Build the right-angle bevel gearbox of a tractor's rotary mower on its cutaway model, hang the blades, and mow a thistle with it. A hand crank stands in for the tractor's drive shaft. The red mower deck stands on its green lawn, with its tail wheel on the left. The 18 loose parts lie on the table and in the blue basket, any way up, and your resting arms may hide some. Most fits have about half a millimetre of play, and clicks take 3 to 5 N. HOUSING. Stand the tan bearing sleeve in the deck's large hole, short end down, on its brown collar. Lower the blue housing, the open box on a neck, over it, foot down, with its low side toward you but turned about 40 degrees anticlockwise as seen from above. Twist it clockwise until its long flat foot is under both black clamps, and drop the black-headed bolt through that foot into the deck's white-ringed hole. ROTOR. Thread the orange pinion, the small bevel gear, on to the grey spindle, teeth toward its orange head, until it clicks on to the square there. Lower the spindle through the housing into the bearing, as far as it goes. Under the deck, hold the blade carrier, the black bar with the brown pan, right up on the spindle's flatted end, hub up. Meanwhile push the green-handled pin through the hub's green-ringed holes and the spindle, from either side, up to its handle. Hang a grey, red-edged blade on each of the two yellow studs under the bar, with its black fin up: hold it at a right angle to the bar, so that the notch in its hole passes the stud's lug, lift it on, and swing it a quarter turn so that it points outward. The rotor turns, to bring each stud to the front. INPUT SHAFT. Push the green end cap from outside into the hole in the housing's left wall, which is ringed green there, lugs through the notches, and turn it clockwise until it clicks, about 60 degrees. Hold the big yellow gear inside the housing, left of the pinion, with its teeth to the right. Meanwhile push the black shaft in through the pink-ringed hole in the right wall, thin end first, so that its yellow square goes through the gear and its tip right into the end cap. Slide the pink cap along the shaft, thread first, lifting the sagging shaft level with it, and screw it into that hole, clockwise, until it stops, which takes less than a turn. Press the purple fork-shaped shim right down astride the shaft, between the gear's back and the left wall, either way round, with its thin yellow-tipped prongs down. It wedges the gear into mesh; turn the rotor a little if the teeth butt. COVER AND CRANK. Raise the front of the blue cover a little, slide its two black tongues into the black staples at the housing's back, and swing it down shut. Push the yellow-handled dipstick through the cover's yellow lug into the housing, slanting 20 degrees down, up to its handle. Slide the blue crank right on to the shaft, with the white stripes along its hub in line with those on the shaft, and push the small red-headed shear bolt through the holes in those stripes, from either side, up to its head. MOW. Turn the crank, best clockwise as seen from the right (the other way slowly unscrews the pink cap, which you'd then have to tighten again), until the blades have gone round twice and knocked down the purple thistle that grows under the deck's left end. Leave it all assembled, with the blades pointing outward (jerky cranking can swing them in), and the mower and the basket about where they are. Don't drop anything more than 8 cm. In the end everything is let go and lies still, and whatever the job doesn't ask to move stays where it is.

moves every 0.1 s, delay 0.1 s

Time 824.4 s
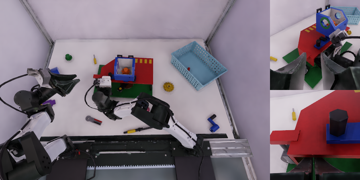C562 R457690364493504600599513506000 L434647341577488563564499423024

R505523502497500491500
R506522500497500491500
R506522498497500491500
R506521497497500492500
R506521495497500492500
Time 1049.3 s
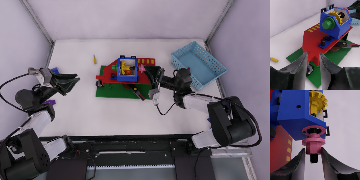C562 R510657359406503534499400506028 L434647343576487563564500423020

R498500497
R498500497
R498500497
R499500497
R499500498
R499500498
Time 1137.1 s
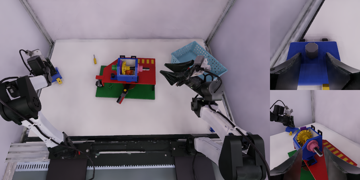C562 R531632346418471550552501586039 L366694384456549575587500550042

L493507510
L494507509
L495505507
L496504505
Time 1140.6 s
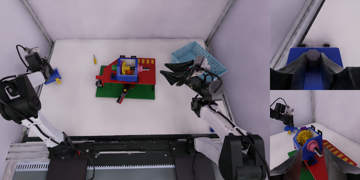C562 R531632346418471550552501586039 L365691385457554573587501550022

L497474507507500503490
L498487505505500502490
L499498503
L500504501
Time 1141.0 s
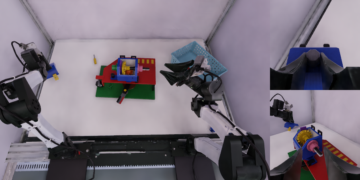C562 R531632346418471550552501586039 L364683387456547576587500550022

L500506500
L501507499
L501508499
L501509498
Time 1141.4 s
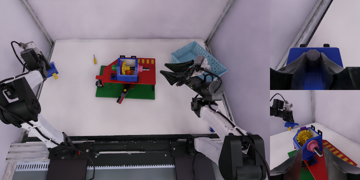C562 R531632346418471550552501586039 L364682387456546577587500550022

L501509498
L501509498
L501509497
L501509497
L501509498
L501509498
L501507499
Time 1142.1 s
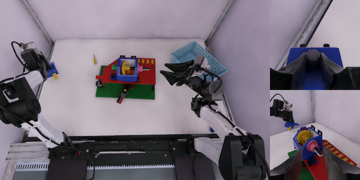C562 R531632346418471550552501586039 L364684387456547577587500550022

L501504499
hold
hold
hold
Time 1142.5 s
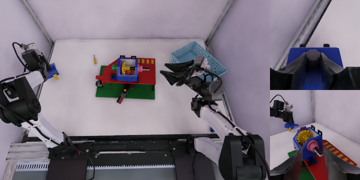C562 R531632346418471550552501586039 L364685387456547576587500550022

L514490503500502498490
L529481507500505497490
L544468508501508496490
L553453508502509495490
L552436506505507496490
L547426505507505497490
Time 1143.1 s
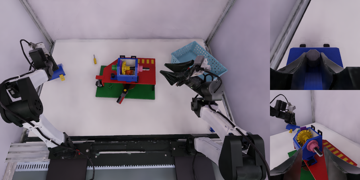C562 R531632346418471550552501586039 L378683389465553578591499541022

L547429503507505498490
L548439499504504498490
L550448496502504499490
L551451494502504501490
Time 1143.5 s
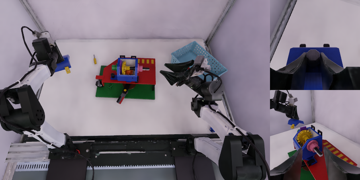C562 R531632346418471550552501586039 L394667392473549583594497533022

L547452492503503502490
L542451491504502502490
L533453491505500502490
L531453491505499502490
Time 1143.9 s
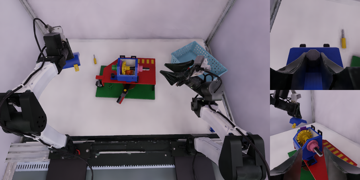C562 R531632346418471550552501586039 L410659391478548585597500525022

L532454489506499503490
L531455489506499502490
L532454487506500502490
L530452486507500502490
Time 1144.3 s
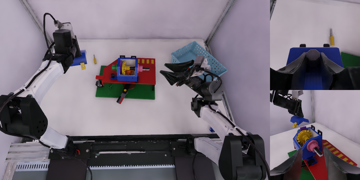C562 R531632346418471550552501586039 L422654390480547586598504521022

L527453485507499502490
L529452482507499502490
L529452480507499502490
L526453480507499502490
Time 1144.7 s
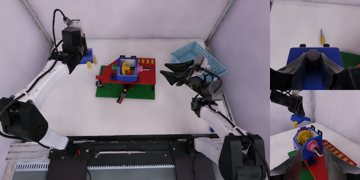C562 R531632346418471550552501586039 L434646387482543588598507516022

L525453478507499502490
L524453476507499501490
L521455476507499501490
L522454473508499501490
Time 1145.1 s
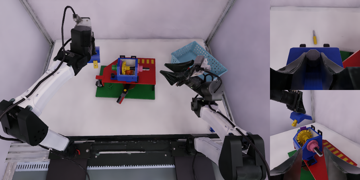C562 R531632346418471550552501586039 L445639383485540591599510512022

L521454470508499501490
L519455471508499500490
L519455470507499500490
L518455469507499499490
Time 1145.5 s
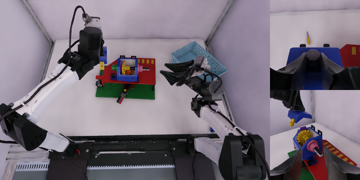C562 R531632346418471550552501586039 L456632377489535593599513507022

L516458470507499499490
L519462470506499498490
L521465470505500497490
L516468474505499496490
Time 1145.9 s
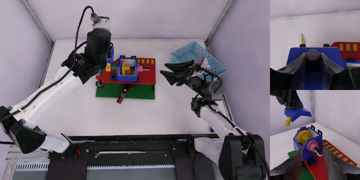C562 R531632346418471550552501586039 L466625370493532595599513503022

L521475478504499495490
L524483481502499494490
L518486486501499495490
L523494490500499494490
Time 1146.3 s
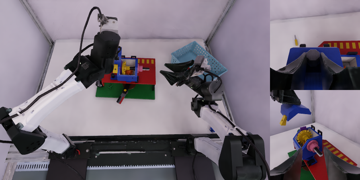C562 R531632346418471550552501586039 L476620364499528596600509498022

L525502493498499495490
L529507494497500494490
L532509493497501494490
L519505494498499495490
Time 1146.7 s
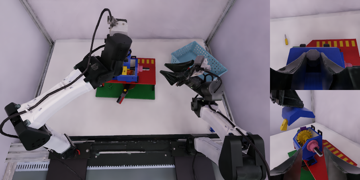C562 R531632346418471550552501586039 L486624363503531595600505495022

L513505494499499495490
L509503495500498495490
L507502496501498496490
L505507497501498497490
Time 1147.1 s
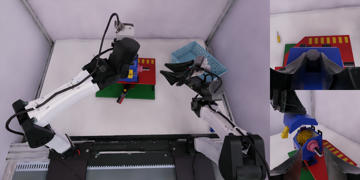C562 R531632346418471550552501586039 L490627362506532595600502493022

L502512499500497498490
L499514500500497499490
L498510500501497498490
L498507500501497498490
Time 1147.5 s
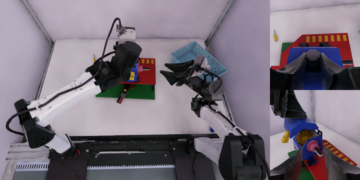C562 R531632346418471550552501586039 L491631362506533594600502493022

L497505499501497498490
L496503499502497497490
L496503499502497497490
L495500499502497497490
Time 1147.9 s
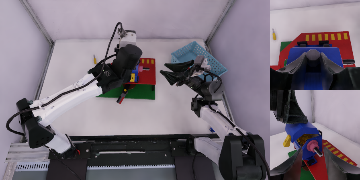C562 R531632346418471550552501586039 L492636362506534594600503493022

L495493498502497497490
L495489499503497496490
L495489498502497497490
L495489498502497497490
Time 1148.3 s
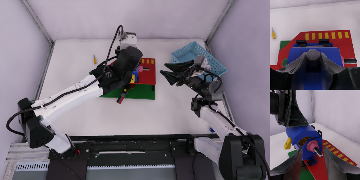C562 R531632346418471550552501586039 L492636362506533594600503493022

L494490498502497497490
L494490498502497497490
L495490498502498498490
L496491498
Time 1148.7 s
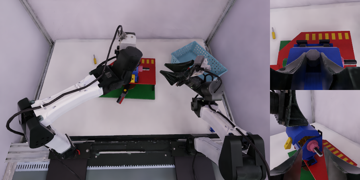C562 R531632346418471550552501586039 L491636362504533594600501495022

L497493498
L499496498
hold
hold
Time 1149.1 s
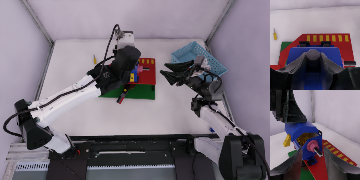C562 R531632346418471550552501586039 L490633362504531595600500496022

L501502500
L501502501
L500502501
L500502501
L501502501
L500502501
L501502501
hold
hold
L501502500
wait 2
L500505502
L500508504
L499510505
L500511504
L500513504
L500512504
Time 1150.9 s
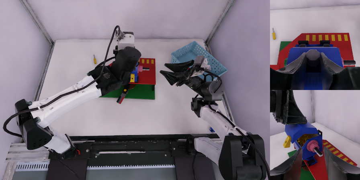C562 R531632346418471550552501586039 L491635362505531595600500495022

L500512505
L499510505
L499508505
L498506505
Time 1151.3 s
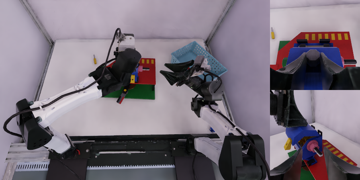C562 R531632346418471550552501586039 L491637362505531595600500495022

L498506504
L498506504
L498507504
L498505503
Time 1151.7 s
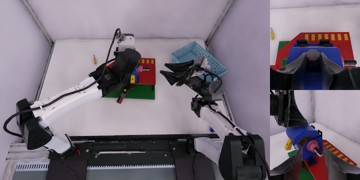C562 R531632346418471550552501586039 L491637362505531595600500495022

L499503502
L501502501
hold
hold
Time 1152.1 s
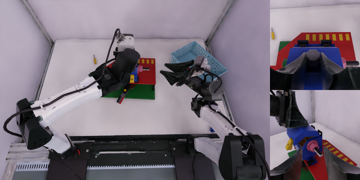C562 R531632346418471550552501586039 L490638363505531595600500495022

L501502500
L500502500
L500502500
L500502500
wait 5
L500502503
L500503505
L500503506
L500504508500499500490
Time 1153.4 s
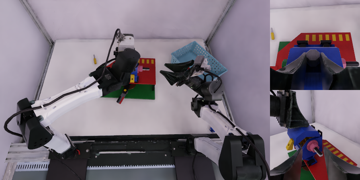C562 R531632346418471550552501586039 L490638364505531595600500495022

L500505509501500500490
L500504507
L501503504
L501502502
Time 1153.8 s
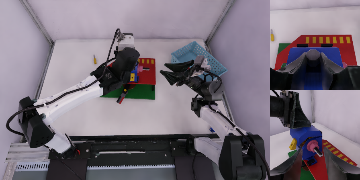C562 R531632346418471550552501586039 L490639366504530595600499496022

L501502501
L501502501
L501502501
L501502501
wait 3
L501500498502500500490
L501497495504499500490
L501496494505499499490
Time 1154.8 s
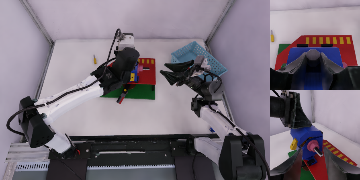C562 R531632346418471550552501586039 L490639366504529596600500496022

L500497494507499499490
L500498494509500499490
L499499494510500499490
L500500494510500499490
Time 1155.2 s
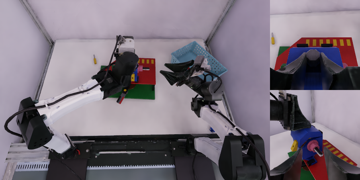C562 R531632346418471550552501586039 L490640365504521598600500496022

L500501494510500499490
L499501494510500499490
L499502495510500499490
L499503496510500500490
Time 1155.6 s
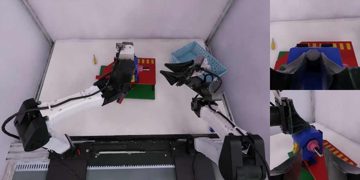C562 R531632346418471550552501586039 L490640364504511599600500496022

L499503496510500500490
L498504496510500500490
L499503497507500500490
L499502498504499500490
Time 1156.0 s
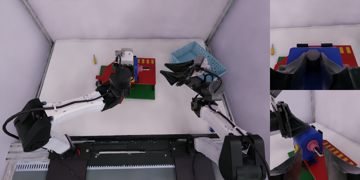C562 R531632346418471550552501586039 L490641363505500600600500495022

hold
L500502500
L500502500
L500502499
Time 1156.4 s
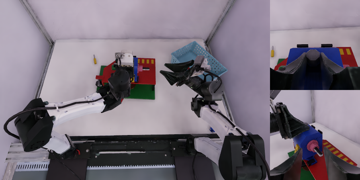C562 R531632346418471550552501586039 L490641363505499600600500495022

L500502499
L500502499
L500502499499499500514
L500502500499499500512
L500502500499499500511
L500502499
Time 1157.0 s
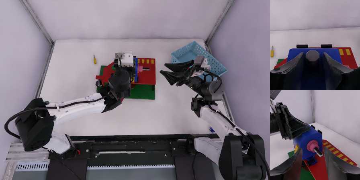C562 R531632346418471550552501586039 L490641363505498600600499495033

L500502499
L500502499
L499496492
L499490486
L498490487
L497490489
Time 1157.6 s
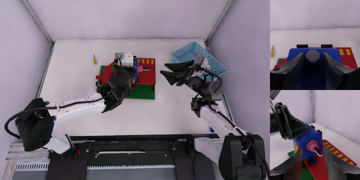C562 R531632346418471550552501586039 L490641362504499600600500496033

L498490493
L498489494
L498489495
L499489495
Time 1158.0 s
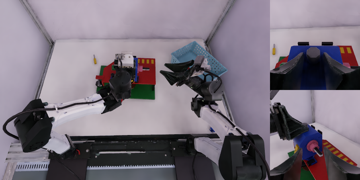C562 R531632346418471550552501586039 L490641361503500600600500497033

L499490495
L500490497
L501490499502502498500
L501491500502501498500
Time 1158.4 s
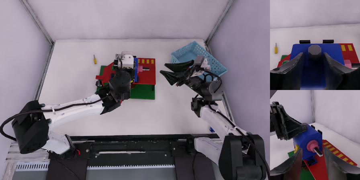C562 R531632346418471550552501586039 L489641360503502600600502497033

L501492501502501498500
L501494501
L501495501
L501496501
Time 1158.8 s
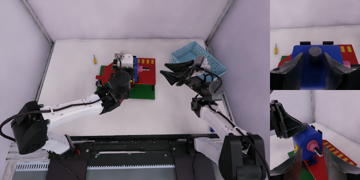C562 R531632346418471550552501586039 L489640360503501600600501497033

L501496501
L501497501
hold
hold
hold
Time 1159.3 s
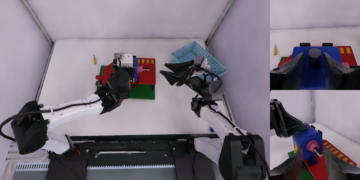C562 R531632346418471550552501586039 L489639360503500600600500497033

hold
hold
L500488496501502500500
L499474493502503500500
